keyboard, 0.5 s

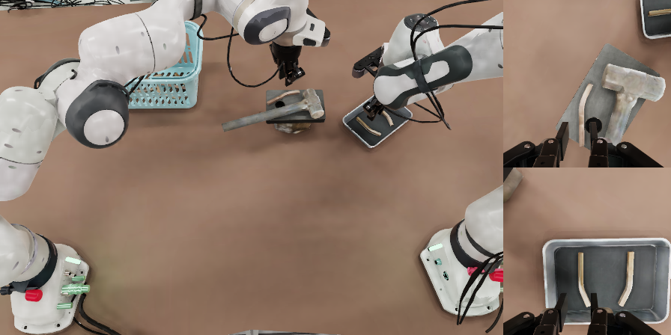R 359 981 669, 0 100 1, 79 -1 62, 28. L 90 892 729, 5 100 3, 52 0 -86, 28. Camera 1071, -1 89 45, 100 1 0

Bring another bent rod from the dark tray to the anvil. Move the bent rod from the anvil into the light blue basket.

R> a2 f39 w3 x1 L> d1 f39 w1 x1
